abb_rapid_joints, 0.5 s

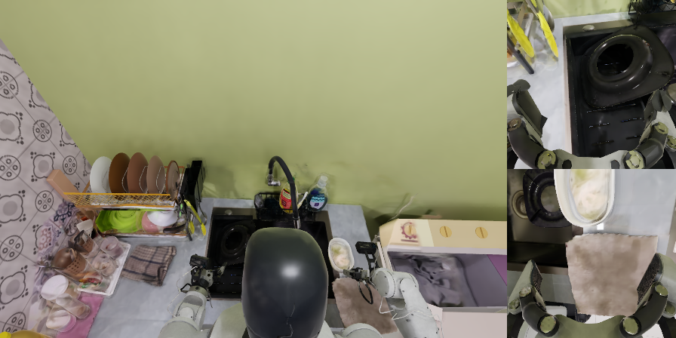R joints -121 -36 137 -139 -20 21 81, 307 -365 131, 49 11 -86, 2 -99 -12, 120. L joints 127 -79 -93 -137 80 -4 -16, 357 241 109, 96 -15 -25, -16 -99 -2, 120. Camera -89 30 1177, 67 3 -74, 3 -100 -2
T_ROB_R: MoveAbsJ [-120.9,-35.7,136.7,-139.2,-19.7,21.3,81.1], vmax, fine, tool0;
T_ROB_R: g_MoveTo 120.2;
T_ROB_L: MoveAbsJ [126.6,-78.6,-93.1,-136.7,79.8,-3.6,-15.6], vmax, fine, tool0;
T_ROB_L: g_MoveTo 120.2;

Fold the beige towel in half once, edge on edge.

T_ROB_R: MoveAbsJ [-127.8,-32.8,140.9,-139.3,-15.8,25.1,80.7], vmax, fine, tool0;
